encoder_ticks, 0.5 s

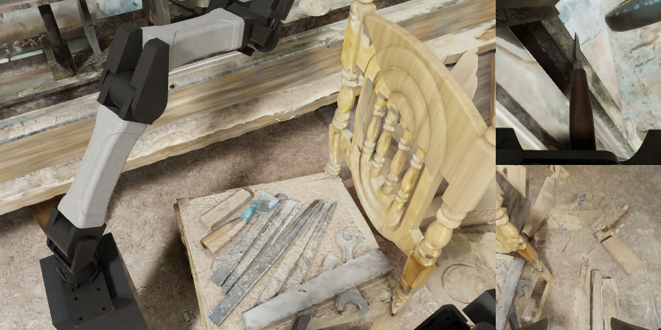R joints 1 71 72 -41 -1 -1, 339 -233 344, 77 3 -64, 3 -100 0, 74. L joints 22 132 120 -30 -60 -93, 510 575 288, 3 94 -34, 58 26 77, 47. Camera 104 -237 846, 30 59 -75, 89 -45 0
2058,2857,2872,1585,2038,2042,74,2296,3554,3409,1711,1368,984,47

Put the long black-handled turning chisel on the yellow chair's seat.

2058,2857,2872,1585,2038,2042,74,2295,3554,3416,1723,1377,994,42
